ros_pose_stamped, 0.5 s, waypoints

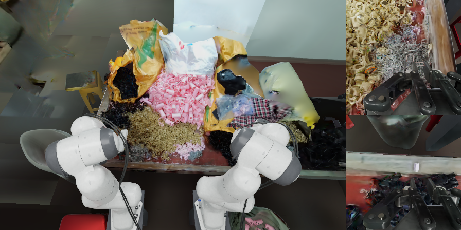R 241 -503 77, -30 0 -95, 1 100 0, 27. L 301 246 59, -4 -57 -82, -100 9 -1, 18. Camera -143 2 1241, 54 -2 -84, -1 -100 2
right_pose: {position: {x: 0.2411, y: -0.5026, z: 0.0770}, orientation: {x: -0.006, y: -0.988, z: -0.001, w: 0.153}}
right_gripper: {position: 0.0271}
left_pose: {position: {x: 0.3010, y: 0.2458, z: 0.0594}, orientation: {x: 0.644, y: -0.704, z: 0.205, w: 0.219}}
left_gripper: {position: 0.0180}

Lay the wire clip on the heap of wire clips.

right_pose: {position: {x: 0.2418, y: -0.5032, z: 0.0763}, orientation: {x: -0.006, y: -0.988, z: -0.002, w: 0.155}}
right_gripper: {position: 0.0272}
left_pose: {position: {x: 0.2987, y: 0.2456, z: 0.0537}, orientation: {x: 0.645, y: -0.702, z: 0.206, w: 0.221}}
left_gripper: {position: 0.0000}
